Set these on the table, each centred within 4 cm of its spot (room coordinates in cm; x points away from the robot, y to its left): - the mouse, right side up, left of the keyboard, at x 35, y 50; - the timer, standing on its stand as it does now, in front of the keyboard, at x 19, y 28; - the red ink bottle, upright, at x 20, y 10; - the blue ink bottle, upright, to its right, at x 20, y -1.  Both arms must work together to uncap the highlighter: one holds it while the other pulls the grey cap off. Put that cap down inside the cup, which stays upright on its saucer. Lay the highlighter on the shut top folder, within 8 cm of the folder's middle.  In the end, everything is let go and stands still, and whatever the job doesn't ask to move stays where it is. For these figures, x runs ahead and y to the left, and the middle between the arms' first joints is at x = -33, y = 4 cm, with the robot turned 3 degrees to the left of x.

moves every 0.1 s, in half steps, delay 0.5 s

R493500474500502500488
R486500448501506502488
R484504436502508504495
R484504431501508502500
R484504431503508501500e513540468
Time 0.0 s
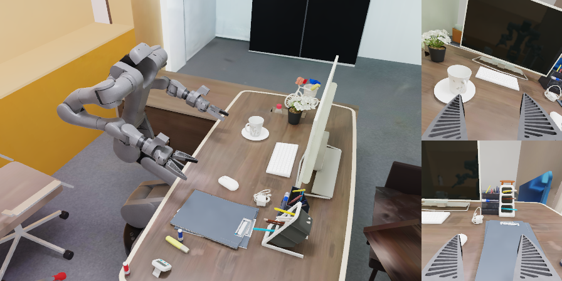C534 R480767578588537469467500406119e336725652 L525768699587536467478468408119e366724741

R489506458e498522467
R490510460501504502500
R485516442
R483518434501506502500
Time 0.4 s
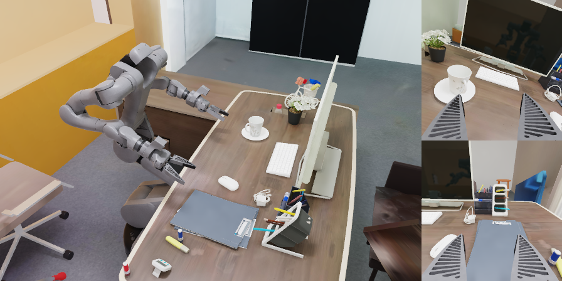C534 R477767568586537465463499407106e338729651 L525768699587536467478468408119e366724741

R490512456
R491514457503504501500e504520464
R485522442504504503500e504524457
R482526432502504504500
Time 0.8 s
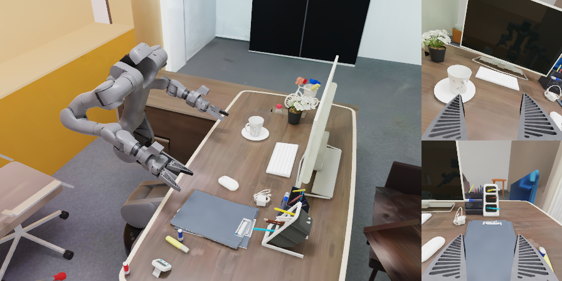C534 R474767556584538462459500409106e340735646 L525768699587536467478468408119e366724741

R491516457
R491518457501506502500
R486524444501508502500
R482528432502510504500
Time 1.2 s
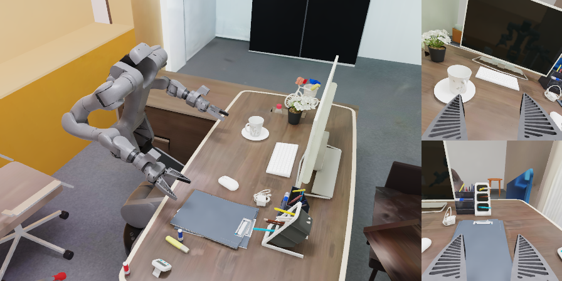C534 R471770545583539459456500410106e343741640 L525768699587536467478468408119e366724741

R490518456503506501500
R490518456504512503500
R485522442503520505500
R484524436503524505500
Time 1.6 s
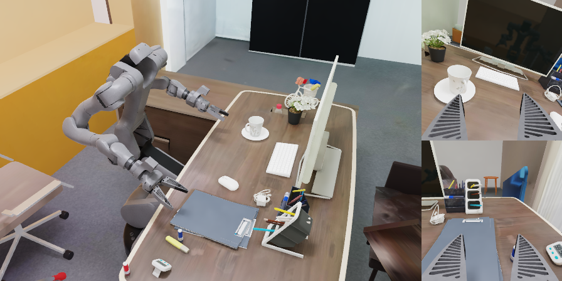C534 R468774534581540456453499412106e345746634 L525768699587536467478468408119e366724741

R485524438504530507500
R487526441505536509500
R491520448505536509500
R492514455505536509500
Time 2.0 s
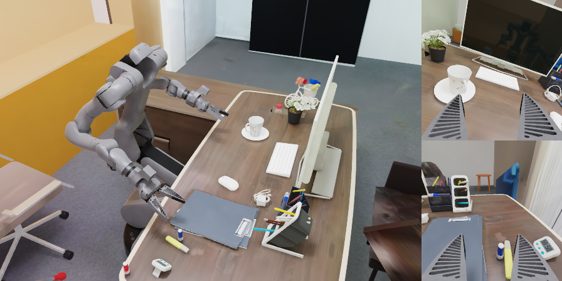C534 R465778523576542450445499416106e350750630 L525768699587536467478468408119e366724741

R493512456504538507500
R495512457506538506500
R494516458506538508500
R495516457506538508500e619514482
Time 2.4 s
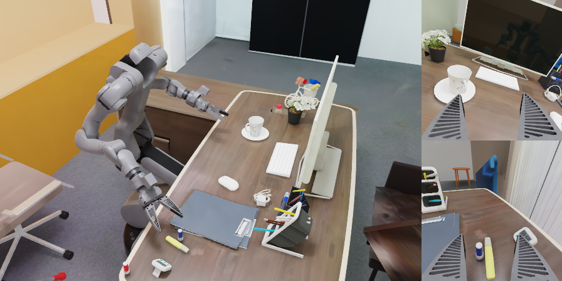C534 R461783510560547435428497431106e362758628 L525768699587536467478468408119e366724741

R498514458506536506500e611506479
R500512462504532507500
R503508476502522504500
R504508482504516503500
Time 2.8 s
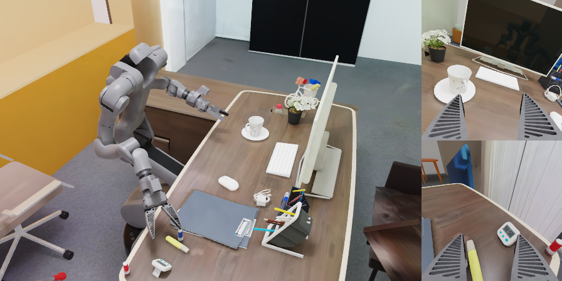C534 R458786500537552423412493454106e384765627 L525768699587536467478468408119e366724741

R498508479502518504500
R499506480502516504500
R503502485501512502500
R504496486500510500500
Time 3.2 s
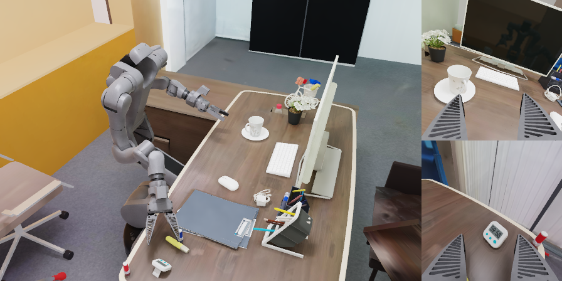C534 R455789492514556418403489476106e405766624 L525768699587536467478468408119e366724741

R502498487500508500500
R500498487500508500500
R497498486500510500500e539488504
R497498486500510500500e542486507
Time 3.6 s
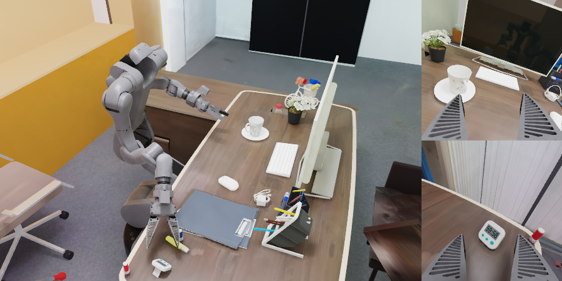C534 R454791489503558418402486487106e415765622 L525768699587536467478468408119e366724741

R504500491499508498500
R503496494
R500496496
R500494496
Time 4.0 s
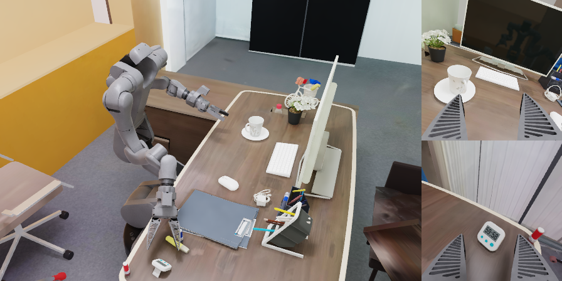C534 R454792487497558419401485493106e421764621 L525768699587536467478468408119e366724741

R500494496
R501494497
R499496498
R498496496
